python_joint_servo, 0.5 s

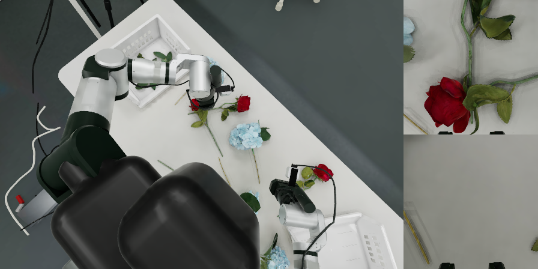R joints -33 -55 41 -92 -50 44 -86, 372 -233 95, 34 25 -91, 56 -83 -3, 23. L joints -55 57 -49 -90 62 71 80, 384 234 157, 9 -7 -99, -55 -83 1, 24. Camera 153 20 1056, 13 13 -98, 72 -69 0
right.servo_j([-0.578, -0.961, 0.714, -1.611, -0.875, 0.768, -1.493])
right.gripper.move(0.023)
left.servo_j([-0.957, 0.995, -0.863, -1.577, 1.086, 1.239, 1.401])
left.gripper.move(0.024)

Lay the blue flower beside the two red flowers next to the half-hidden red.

right.servo_j([-0.598, -0.971, 0.749, -1.658, -0.909, 0.756, -1.586])
right.gripper.move(0.024)
